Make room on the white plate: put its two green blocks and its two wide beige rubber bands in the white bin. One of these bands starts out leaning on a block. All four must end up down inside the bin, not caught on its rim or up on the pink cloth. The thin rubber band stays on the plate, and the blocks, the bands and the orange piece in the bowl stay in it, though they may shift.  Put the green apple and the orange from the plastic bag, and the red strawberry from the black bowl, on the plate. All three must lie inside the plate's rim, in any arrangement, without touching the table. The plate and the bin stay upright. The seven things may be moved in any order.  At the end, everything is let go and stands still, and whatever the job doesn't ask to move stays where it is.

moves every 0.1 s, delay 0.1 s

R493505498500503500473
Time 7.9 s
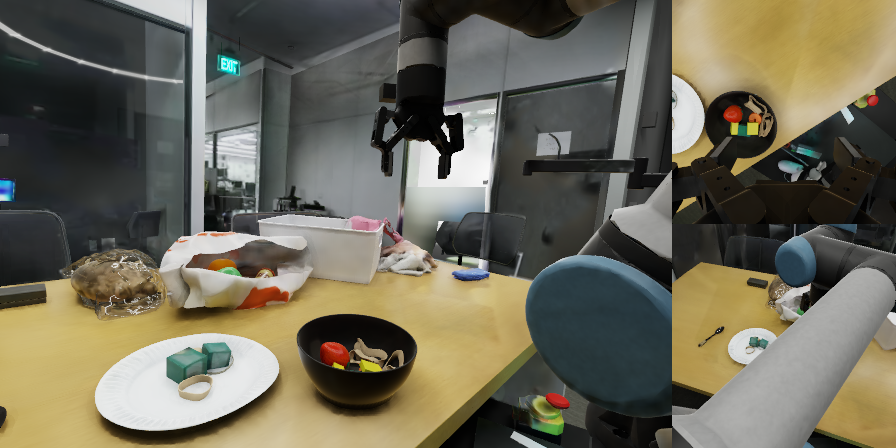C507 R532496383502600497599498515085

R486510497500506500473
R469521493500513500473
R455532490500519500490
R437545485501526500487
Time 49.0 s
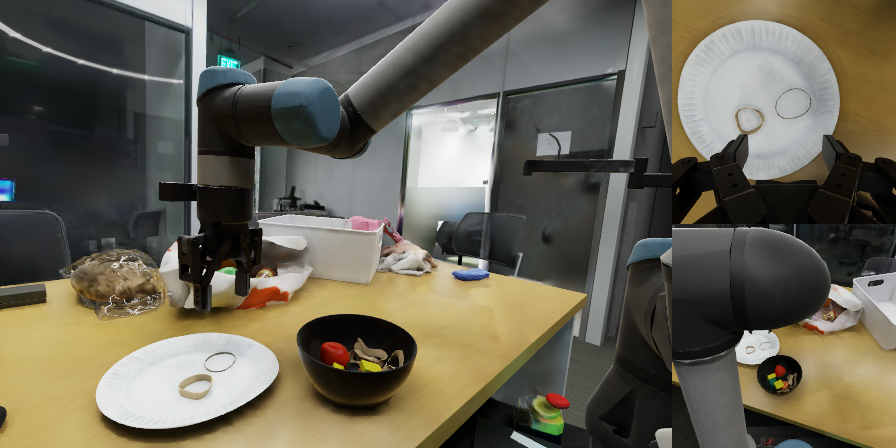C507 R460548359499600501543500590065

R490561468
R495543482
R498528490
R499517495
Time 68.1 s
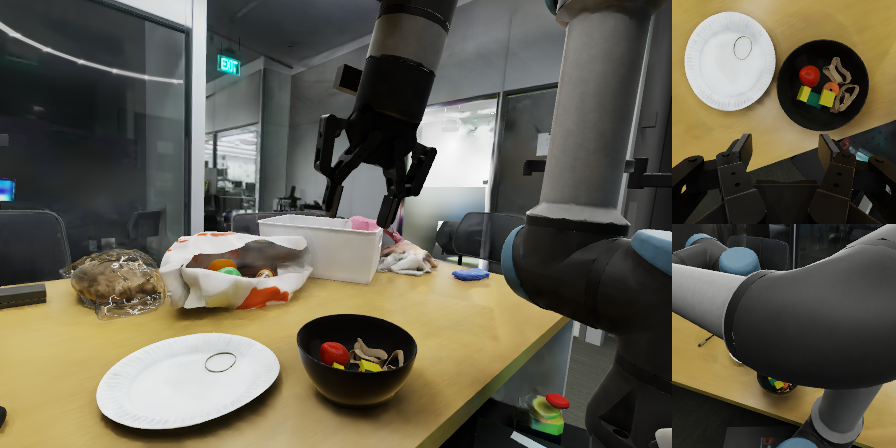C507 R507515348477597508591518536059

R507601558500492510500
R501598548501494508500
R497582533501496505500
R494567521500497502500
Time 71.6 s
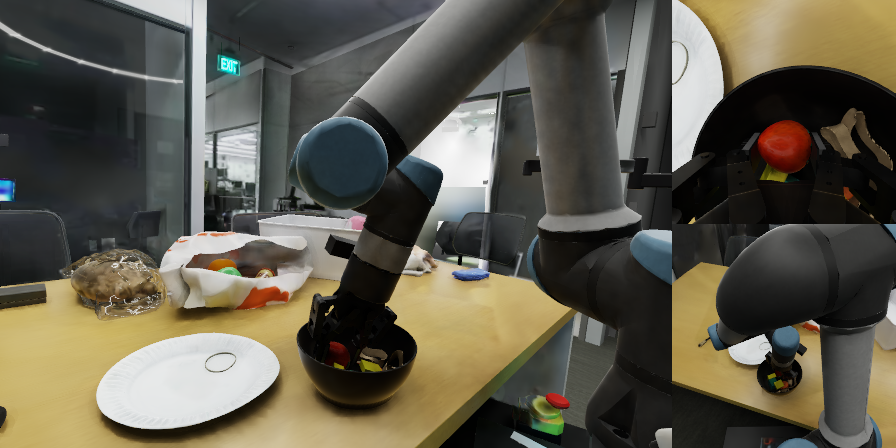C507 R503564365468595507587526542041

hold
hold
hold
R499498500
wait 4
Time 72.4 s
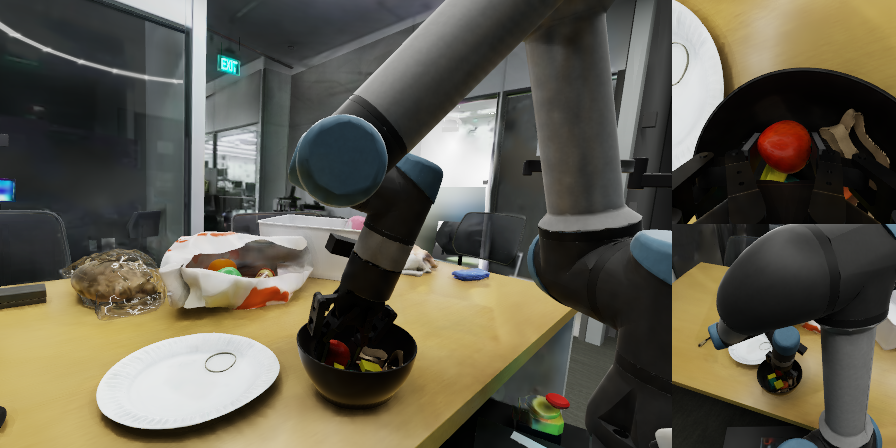C507 R503564365468595507587526542041

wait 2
R502493499
R505485498
R508466498
R511449497
R499434493
R485424490500499498490
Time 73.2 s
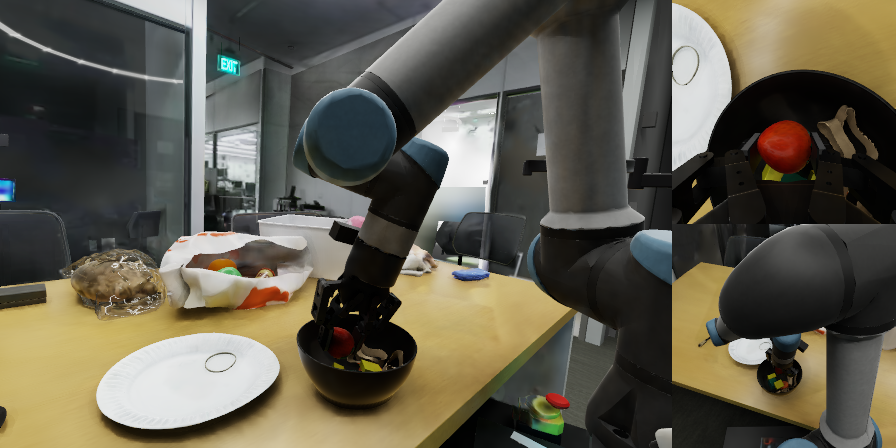C507 R504555365468595507587526542041

R458436481499494493490
R436451474499489488490
R418470467499486484490
R407484463499484482490
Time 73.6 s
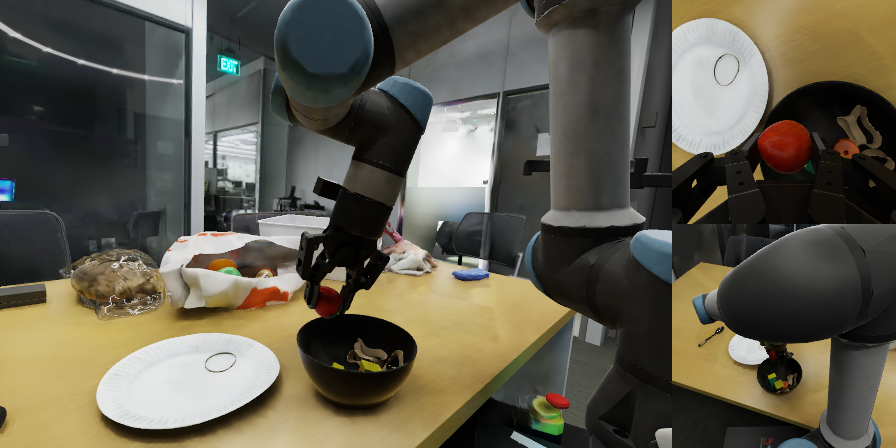C507 R496541361472596505586522545041

R401495460499484481490
R399501459499483481490
R404520461499484482490
R410537464499485482490
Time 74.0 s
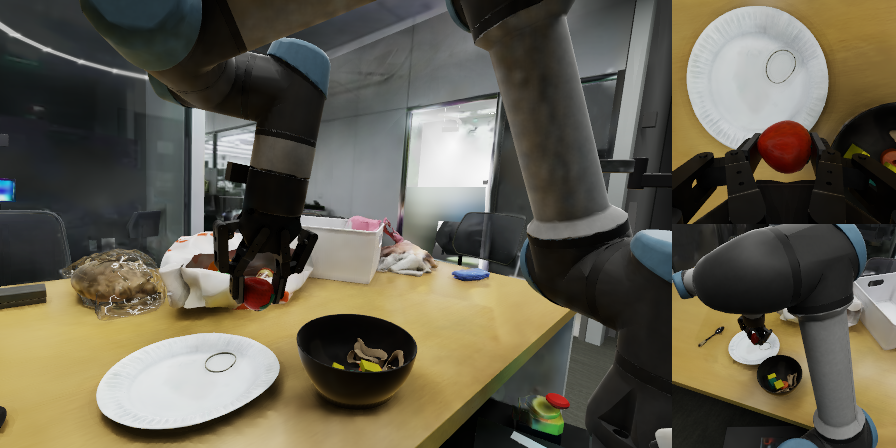C507 R470538351488599502581509558041

R432555472499489487490
R452569480500492491490
R471567487500496495490
R485560492500498497490
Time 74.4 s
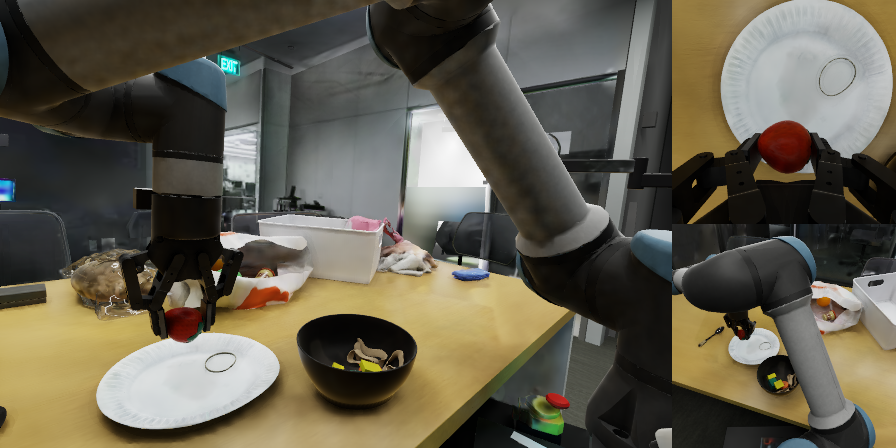C507 R454551345498600500576501565041

R493549495
R497539497
R499528498500499499522
R500519498500499499522
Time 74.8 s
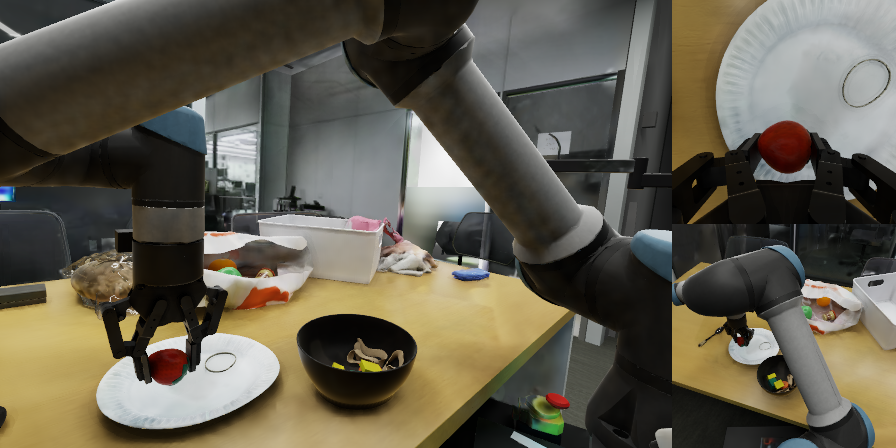C507 R452561344499600500576501565041

R501513499500499499522
R502508499500499499522
R502506499500500499519
R502505499
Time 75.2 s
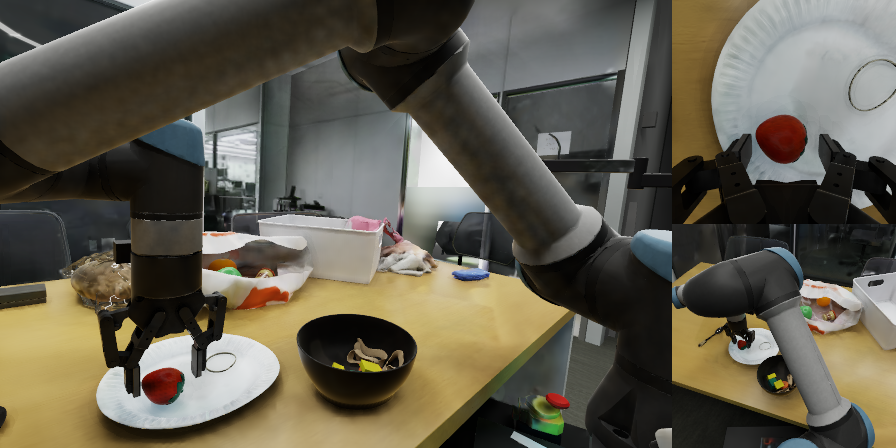C507 R451563344499600500576500565063

R502505499
R502504499
R501502499
hold
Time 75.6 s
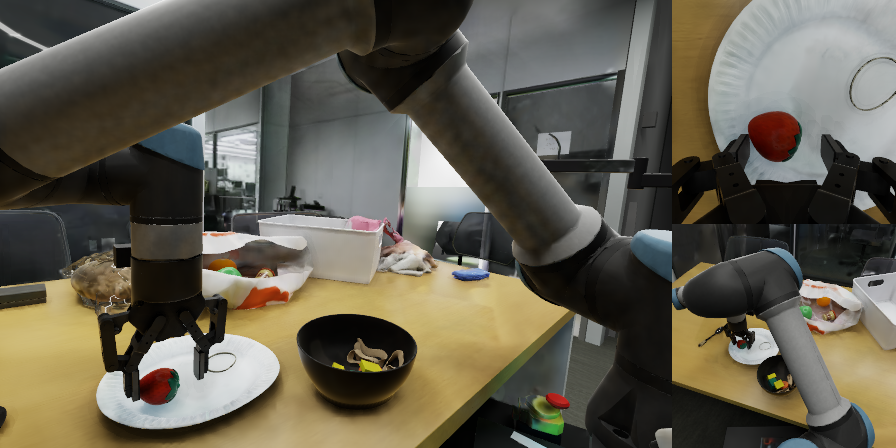C507 R452564344500600500576500565063

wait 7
R500489500
R500480500
R499457501
R499437502
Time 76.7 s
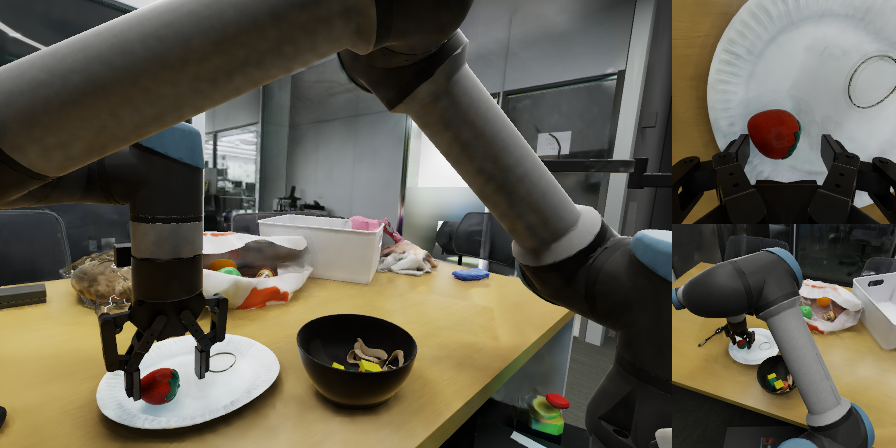C507 R452562344501600500576499565063

R497421518500499502522
R496411533501498504522
R495425561502497506522
R493442584503496509522
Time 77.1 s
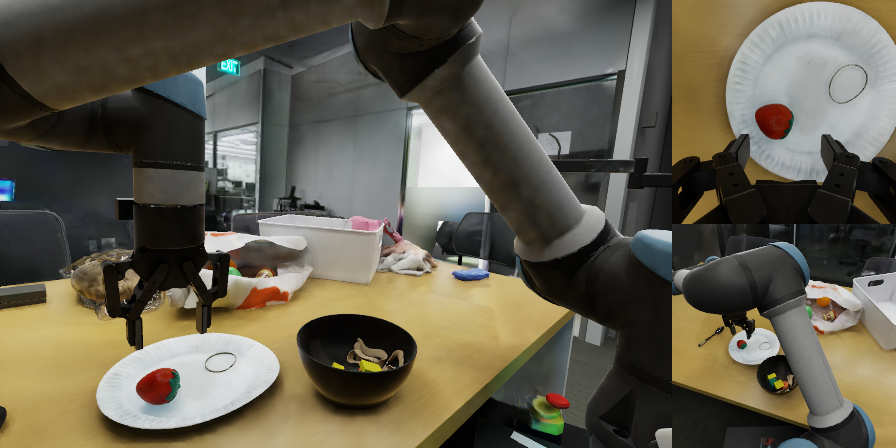C507 R452544348499600501575500566076

R492462602503495511509
R492477614504495512500
R492486620504495512500
R491491623504495512500
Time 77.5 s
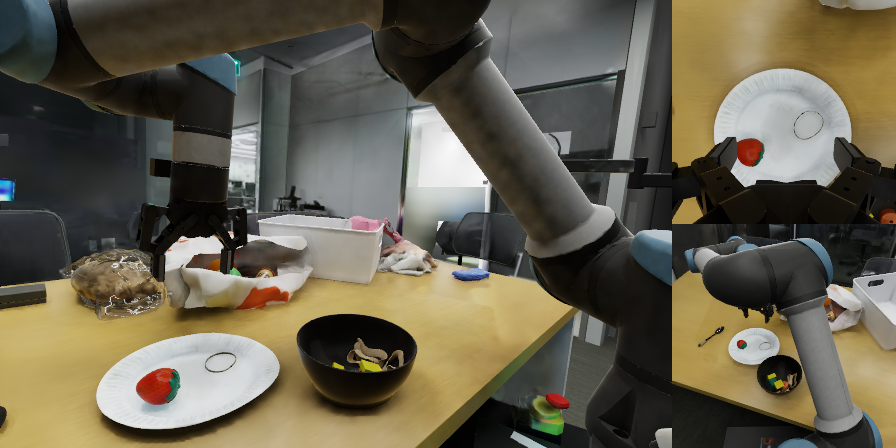C507 R450536369492600502573504569085

R491495624504495512500
R491497624504494512500
R491499624505494512500
R491501624505494512500
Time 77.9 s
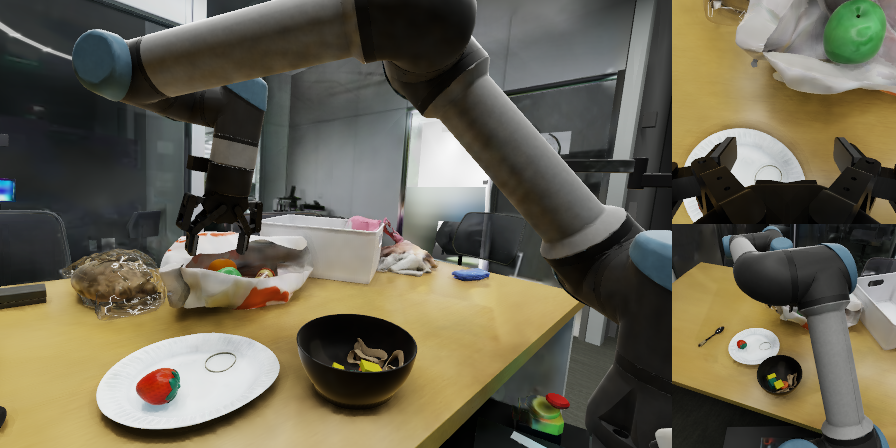C507 R447534401481598505568509572085

R488518605504495510500
R486534586503497508500
R486540558502498505500
R487542537501499503500
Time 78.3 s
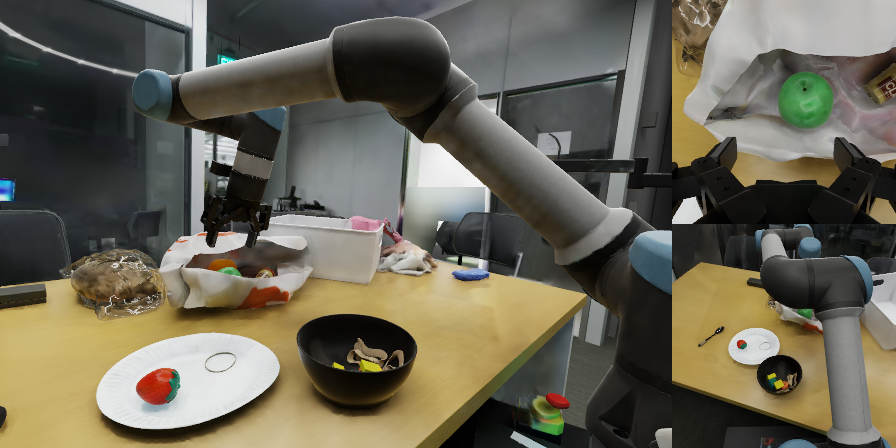C507 R445537423474596507565512575085

R490532521
R493522512
R496513507
R498507504
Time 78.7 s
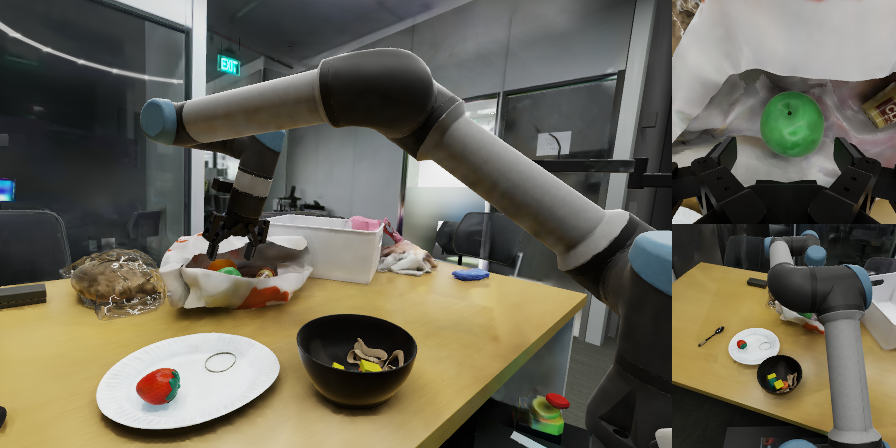C507 R442546429472596507564513576085

R499504503
R500502503
R500501503
R500500502
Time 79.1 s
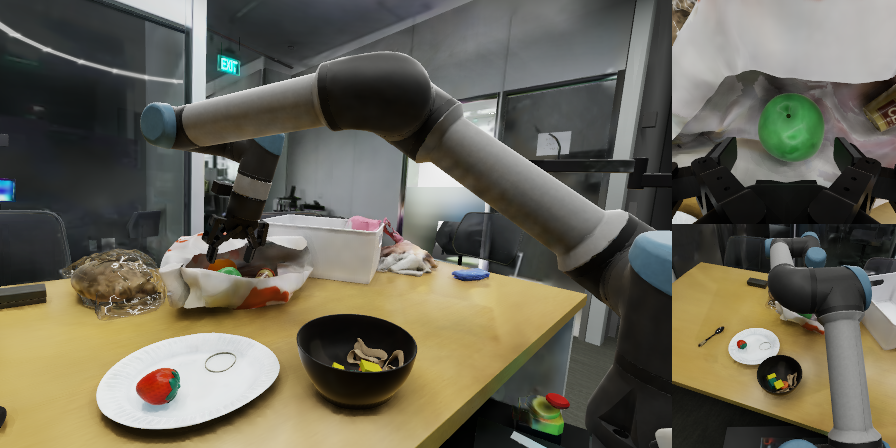C507 R442547430472596507564513576085

hold
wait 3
R501507501
R503513502
R499525503
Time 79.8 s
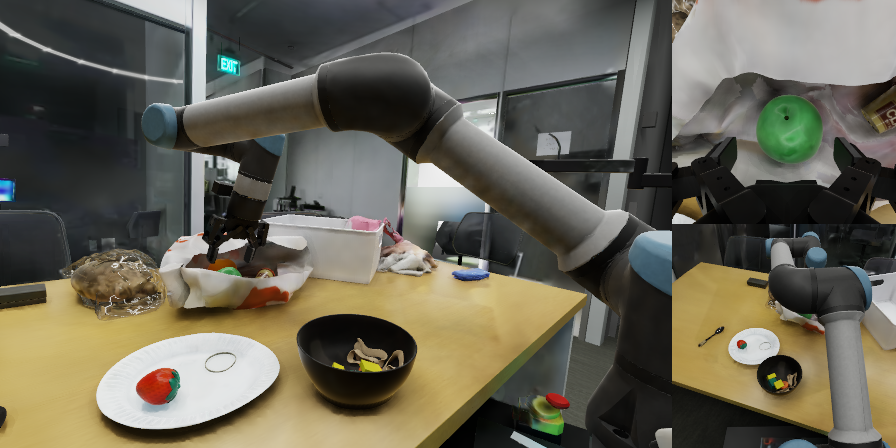C507 R442547430472596508564513576085

R496536503
R493540503
R492541503
R492537502
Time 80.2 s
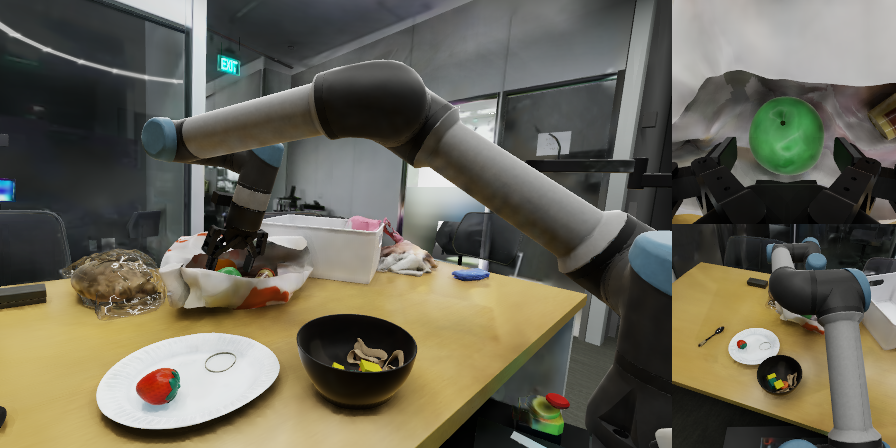C507 R441554431472596508564513576085

R493532502
R494522501
R496514500
R498508499500500500460
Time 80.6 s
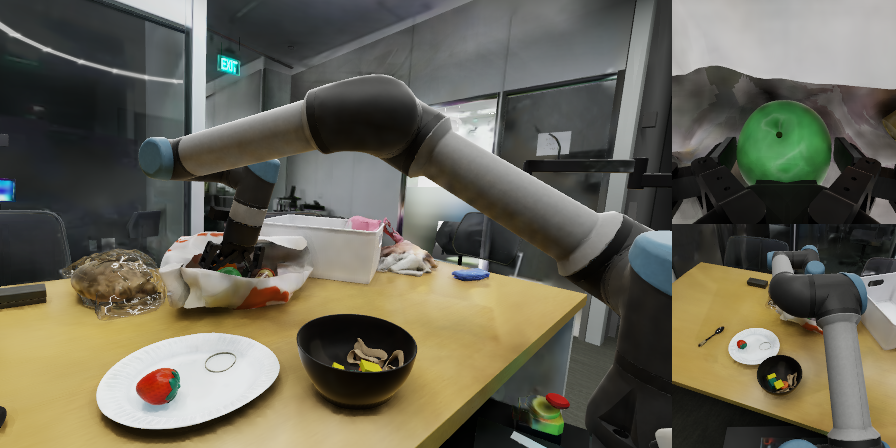C507 R439562432472596507564513576085

R499504499500500500460
R499502499500500500460
hold
R500500499500500500460
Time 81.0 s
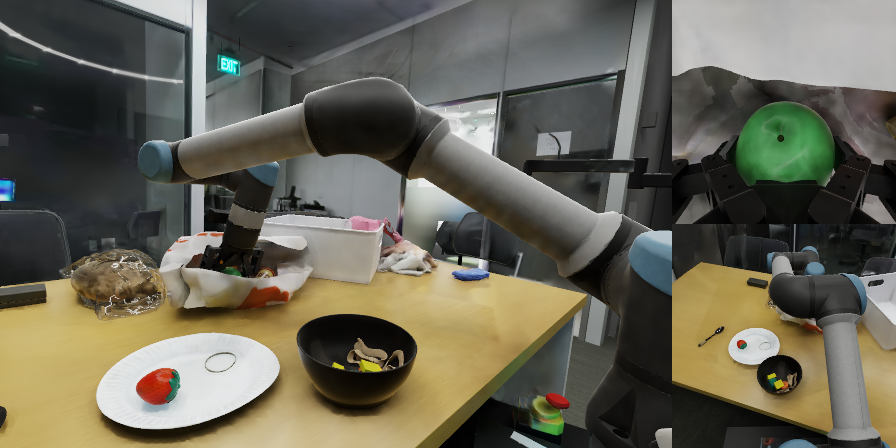C507 R439563432472596508564513576074

R500499499500500500460
R500497498500500500460
R501496498500500500460
R501496498
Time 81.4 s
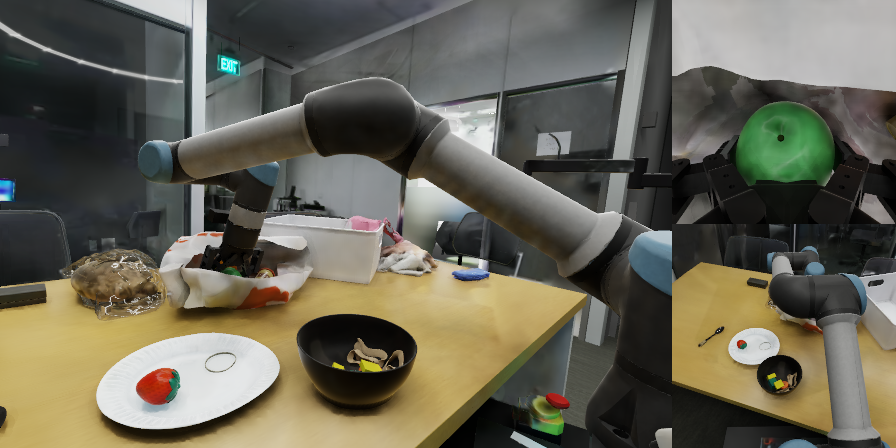C507 R439562432472596508564513576073

R501496498
R500496499
R500496499
R500496499
R500496499
R500497499
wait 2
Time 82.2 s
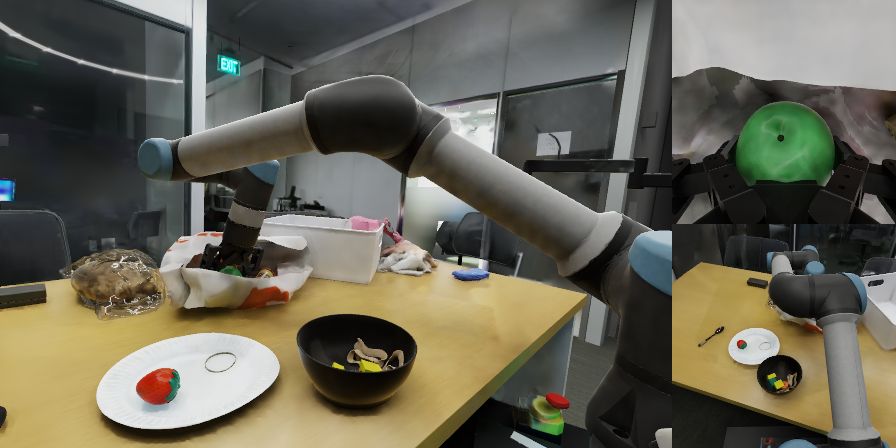C507 R439562432471596508564513576073

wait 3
R503492500
R505484499
R511463498
R516446496
